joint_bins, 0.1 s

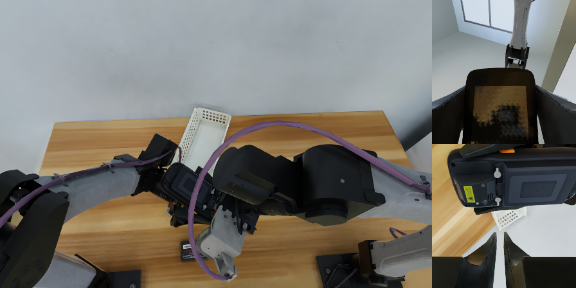R joints 76 89 93 -62 9 -76, 153 17 260, 28 46 -84, 43 73 54, 8. L joints -33 92 42 -21 83 -112, 132 41 195, -50 -86 -11, 87 -50 -3, 75. Camera -47 72 742, 52 -7 -85, -8 -100 4

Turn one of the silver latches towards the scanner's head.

128 128 128 128 128 128 21 128 127 129 129 127 130 99
